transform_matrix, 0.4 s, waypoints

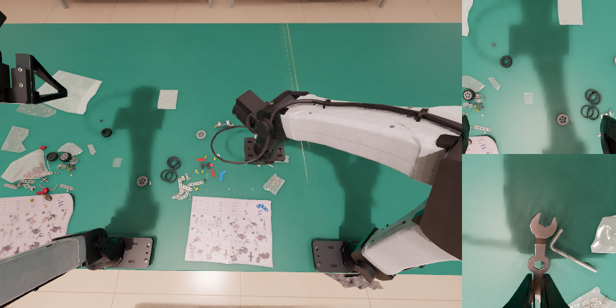R 253 -79 37, 1 3 -100, 2 -100 -3, 8. L 271 349 314, 46 -1 -89, -2 -100 0, 98. Camera 52 -3 556, 39 2 -92, 2 -100 -1
right matrix: 1.000 0.019 0.012 0.253 0.018 -0.999 0.031 -0.079 0.013 -0.031 -0.999 0.037; gripper: 0.008
left matrix: 0.886 -0.020 0.464 0.271 -0.018 -1.000 -0.008 0.349 0.464 -0.001 -0.886 0.314; gripper: 0.098

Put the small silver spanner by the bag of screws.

right matrix: 0.613 0.789 0.055 0.311 0.789 -0.614 0.025 -0.136 0.054 0.028 -0.998 0.053; gripper: 0.006
